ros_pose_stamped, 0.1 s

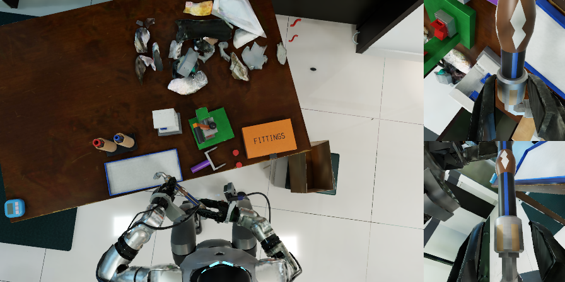R 160 51 77, 29 96 1, 49 -14 -86, 43. L 247 138 115, 60 -22 -77, -46 69 -56, 26. Camera 261 5 1189, 10 -1 -99, -5 -100 0
right_pose: {position: {x: 0.1597, y: 0.0508, z: 0.0767}, orientation: {x: -0.699, y: -0.084, z: -0.288, w: 0.649}}
right_gripper: {position: 0.0428}
left_pose: {position: {x: 0.2467, y: 0.1381, z: 0.1149}, orientation: {x: -0.323, y: 0.884, z: -0.220, w: 0.257}}
left_gripper: {position: 0.0258}

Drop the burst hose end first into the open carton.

right_pose: {position: {x: 0.1589, y: 0.0536, z: 0.0742}, orientation: {x: -0.701, y: -0.089, z: -0.283, w: 0.648}}
right_gripper: {position: 0.0424}
left_pose: {position: {x: 0.2467, y: 0.1381, z: 0.1147}, orientation: {x: -0.323, y: 0.884, z: -0.220, w: 0.256}}
left_gripper: {position: 0.0000}
